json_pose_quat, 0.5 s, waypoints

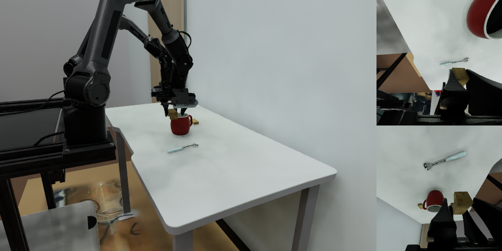R 313 -67 141, 4 39 -92, -99 16 3, 58. L 317 -23 135, -5 -33 -94, 99 -13 -1, 29. Camera -33 -897 389, 42 85 -32, 90 -44 0
{"right": {"position": [0.313, -0.067, 0.141], "rotation": [0.141, -0.632, 0.749, 0.140], "gripper": 0.058}, "left": {"position": [0.317, -0.023, 0.135], "rotation": [0.107, 0.741, 0.650, -0.129], "gripper": 0.029}}

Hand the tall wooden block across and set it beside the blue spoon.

{"right": {"position": [0.306, -0.065, 0.136], "rotation": [0.136, -0.639, 0.744, 0.142], "gripper": 0.014}, "left": {"position": [0.317, -0.023, 0.136], "rotation": [0.108, 0.740, 0.652, -0.128], "gripper": 0.014}}
